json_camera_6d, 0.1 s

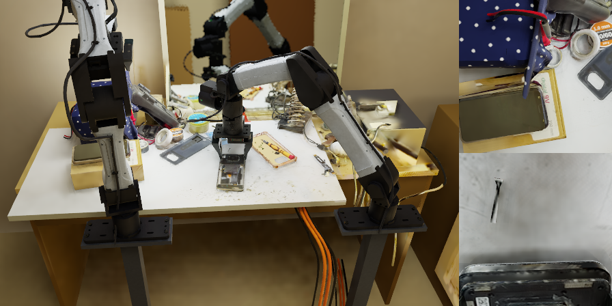R 10 5 1314, 2 82 57, 100 3 -7, 69. L -306 -217 1107, -3 45 89, 100 -4 5, 98. Camera 788, 0 -81 -58
{"right": {"position": [0.010, 0.005, 1.314], "rotation": [0.069, -0.574, 0.816, 0.997, 0.026, -0.066], "gripper": 0.069}, "left": {"position": [-0.306, -0.217, 1.107], "rotation": [-0.062, -0.893, 0.446, 0.998, -0.043, 0.053], "gripper": 0.098}}

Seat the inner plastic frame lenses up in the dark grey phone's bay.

{"right": {"position": [0.010, 0.004, 1.314], "rotation": [0.070, -0.575, 0.815, 0.997, 0.030, -0.065], "gripper": 0.062}, "left": {"position": [-0.306, -0.217, 1.107], "rotation": [-0.062, -0.893, 0.445, 0.998, -0.043, 0.053], "gripper": 0.098}}
